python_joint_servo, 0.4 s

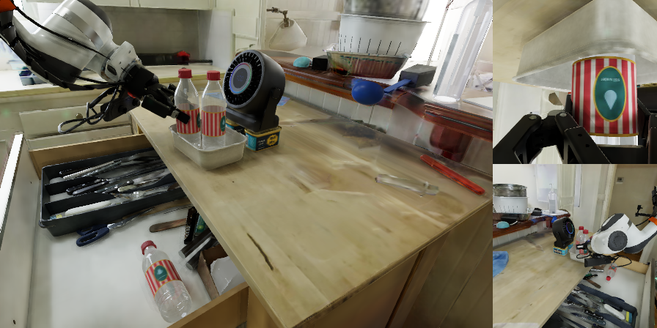R joints -1 5 8 -135 -88 128 132, 579 -84 90, 47 -73 -49, 84 54 0, 58. Camera 192 -631 312, 65 59 -47, 69 -72 4
arm.servo_j([-0.025, 0.089, 0.147, -2.357, -1.537, 2.228, 2.310])
arm.gripper.move(0.058)

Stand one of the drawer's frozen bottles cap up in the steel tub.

arm.servo_j([-0.024, 0.093, 0.146, -2.351, -1.537, 2.230, 2.310])
arm.gripper.move(0.080)
